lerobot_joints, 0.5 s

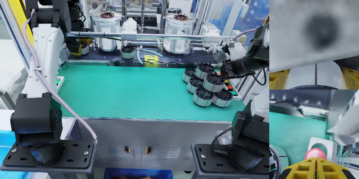R joints -24 89 33 4 -19 -28, 341 -322 14, 68 6 -73, 16 -98 7, 0. L joints 7 151 144 -86 4 -67, 489 278 15, -3 -7 -100, 96 -27 -1, 60. Camera -208 29 376, 77 0 -64, 2 -100 2
{"right_j1.pos": -24.0, "right_j2.pos": 88.6, "right_j3.pos": 33.2, "right_j4.pos": 4.4, "right_j5.pos": -18.9, "right_j6.pos": -28.4, "right_grip.pos": 0, "left_j1.pos": 7.2, "left_j2.pos": 151.1, "left_j3.pos": 144.0, "left_j4.pos": -85.6, "left_j5.pos": 4.2, "left_j6.pos": -67.4, "left_grip.pos": 64}

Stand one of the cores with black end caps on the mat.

{"right_j1.pos": -23.8, "right_j2.pos": 88.9, "right_j3.pos": 33.3, "right_j4.pos": 3.6, "right_j5.pos": -18.5, "right_j6.pos": -28.4, "right_grip.pos": 0, "left_j1.pos": 7.1, "left_j2.pos": 150.9, "left_j3.pos": 145.3, "left_j4.pos": -86.2, "left_j5.pos": 3.3, "left_j6.pos": -66.7, "left_grip.pos": 20}
